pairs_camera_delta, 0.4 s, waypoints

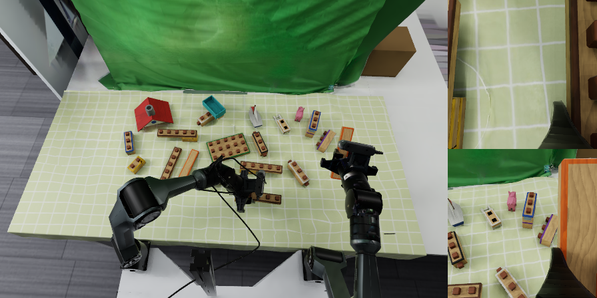R 351 15 786, 17 -46 87, 98 16 -11, 31. L 99 173 945, 48 46 74, -13 88 -46, 31. Camera 977, 0 -46 -89

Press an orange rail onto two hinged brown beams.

R: position x=+0 y=+0 z=+0 rotation rx=-0.8 ry=-0.1 rz=-0.1 grip=-31 | L: position x=+4 y=-7 z=-5 rotation rx=+0.5 ry=+0.9 rz=-0.7 grip=-31
